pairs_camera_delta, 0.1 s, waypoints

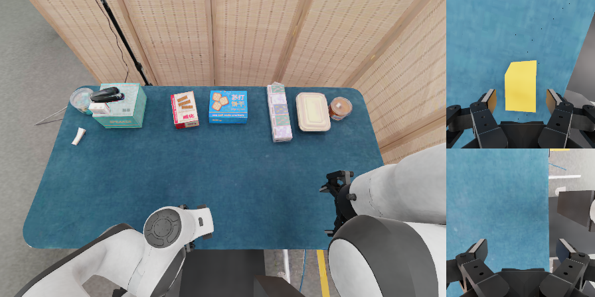R 242 145 448, -1 40 92, -7 91 -40, 85. L -116 274 666, -1 38 93, 24 90 -37, 63. Camera 770, 1 -38 -92

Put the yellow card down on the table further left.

L: position x=+0 y=+3 z=+8 rotation rx=-0.1 ry=+0.1 rz=-0.3 grip=+1
